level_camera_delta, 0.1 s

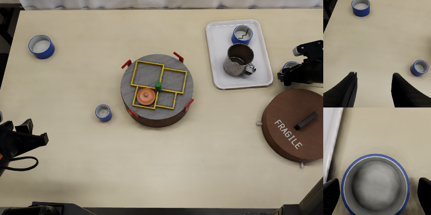R 417 819 451, -12 86 49, 97 0 24, 88. L -330 605 202, -8 68 73, 99 1 10, 40. Camera 849, -1 93 37, 100 1 0

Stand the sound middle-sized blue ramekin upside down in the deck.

R496503502500498500501 L500500500500500500501
